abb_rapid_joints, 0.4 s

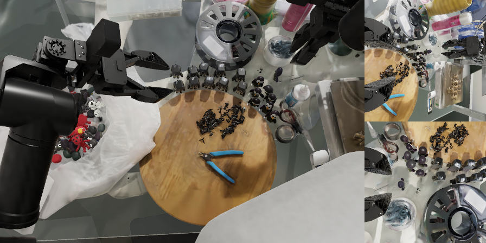R joints -50 -39 47 -79 19 43 89, 511 -281 124, -5 24 -97, 95 -28 -12, 33. L joints -26 33 -20 -108 1 37 -81, 445 63 235, 0 -82 -58, -100 0 0, 51. Camera 153 77 884, 28 -5 -96, -16 -99 0
T_ROB_R: MoveAbsJ [-49.9,-39.4,46.6,-78.6,19.0,42.8,89.3], vmax, fine, tool0;
T_ROB_R: g_MoveTo 33.5;
T_ROB_L: MoveAbsJ [-25.8,32.8,-20.2,-107.9,1.4,36.6,-80.7], vmax, fine, tool0;
T_ROB_L: g_MoveTo 50.8;

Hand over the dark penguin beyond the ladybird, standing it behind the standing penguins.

Stop;
